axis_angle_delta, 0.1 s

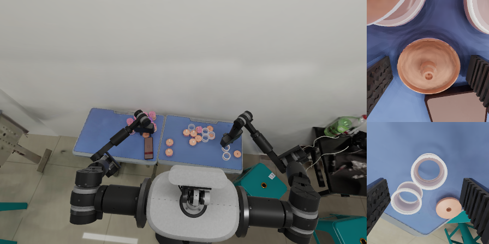R 460 -243 93, 0 0 -100, 62 -78 0, 64. L 524 345 15, 0 -1 -100, -3 -100 1, 66. Camera -91 36 1301, 50 3 -87, 8 -100 1

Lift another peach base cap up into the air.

right gripper: 7.0
left position: 0.0 0.0 -0.1; gripper: 6.1
